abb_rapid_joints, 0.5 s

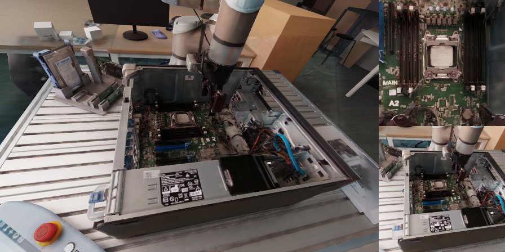R joints 71 -101 138 -123 -91 -108, 333 17 85, -8 0 -100, -100 1 8, 87. Camera 693 -158 410, -63 23 -75, 20 97 13
MoveAbsJ [71.3,-101.5,138.2,-123.4,-90.9,-107.8], vmax, fine, tool0;
g_MoveTo 86.8;

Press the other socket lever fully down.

MoveAbsJ [67.6,-102.7,138.8,-123.0,-91.0,-111.5], vmax, fine, tool0;
g_MoveTo 86.7;
